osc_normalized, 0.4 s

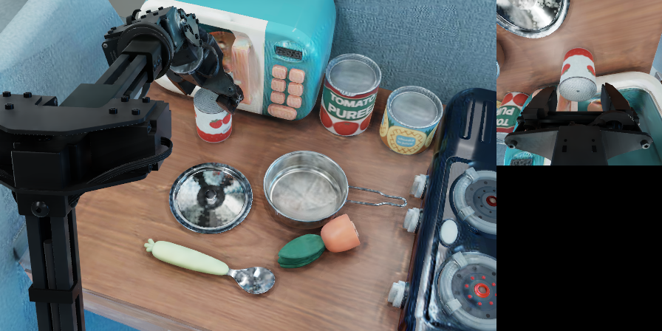R 443 122 73, 38 -8 -92, 18 98 -1, 52. Camera 13 -113 627, 52 22 -82, 40 -92 0

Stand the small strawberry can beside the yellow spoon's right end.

[-0.003, 0.002, -0.046, -0.001, 0.004, -0.001, -1.00]
